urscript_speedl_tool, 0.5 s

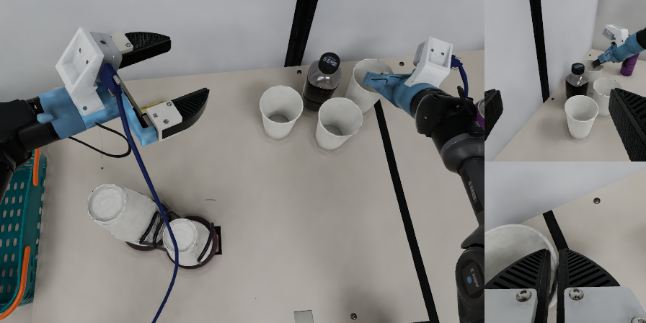R 311 622 393, 6 71 70, 95 17 -26, 7. L -90 416 281, 81 24 53, 55 -1 -83, 95. Camera 720, -1 95 32, 100 1 0

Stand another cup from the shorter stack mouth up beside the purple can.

speedl(in_tool([0.004, 0.000, -0.006, -0.01, 0.00, 0.00]), a=5) # right
rq_move(179) # right
speedl(in_tool([0.000, 0.000, 0.000, 0.00, 0.00, 0.00]), a=5) # left
rq_move(1) # left
